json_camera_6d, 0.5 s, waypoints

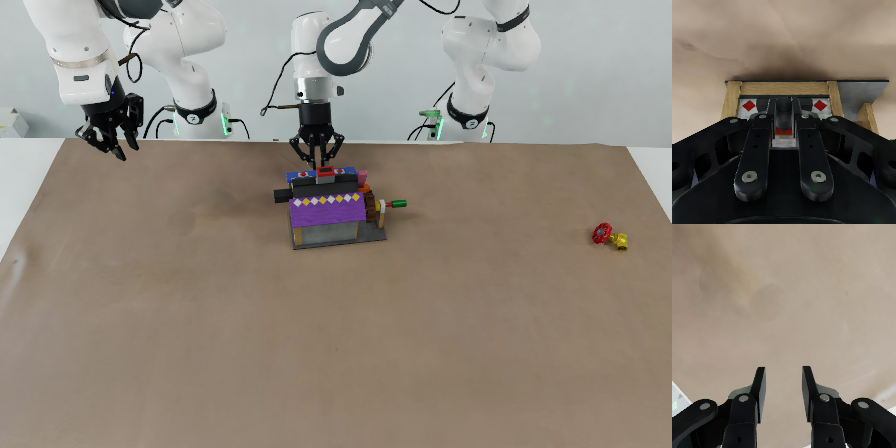R -408 -145 847, -4 60 80, -50 68 -54, 32. L -42 -128 1060, 5 94 33, 99 -9 11, 17. Camera 853, 3 -60 -80
{"right": {"position": [-0.408, -0.145, 0.847], "rotation": [0.865, 0.418, -0.276, -0.500, 0.679, -0.538], "gripper": 0.032}, "left": {"position": [-0.042, -0.128, 1.060], "rotation": [-0.136, -0.325, 0.936, 0.989, -0.093, 0.111], "gripper": 0.017}}

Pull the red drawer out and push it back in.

{"right": {"position": [-0.408, -0.145, 0.848], "rotation": [0.865, 0.418, -0.276, -0.500, 0.679, -0.538], "gripper": 0.031}, "left": {"position": [-0.045, -0.149, 1.076], "rotation": [-0.130, -0.318, 0.939, 0.990, -0.094, 0.105], "gripper": 0.000}}
